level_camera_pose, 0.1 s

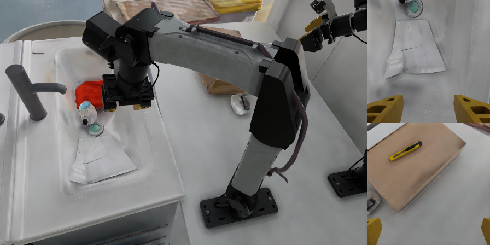R 422 456 702, -62 66 42, 57 2 82, 94. L -99 492 402, -23 96 15, 94 17 30, 47. Camera 670, 7 80 59, 100 -9 0
R606614425438566542557502582094 L475623350477596515594517530047

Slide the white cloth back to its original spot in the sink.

R606614425438566542557501582094 L483618356483595525596511524048
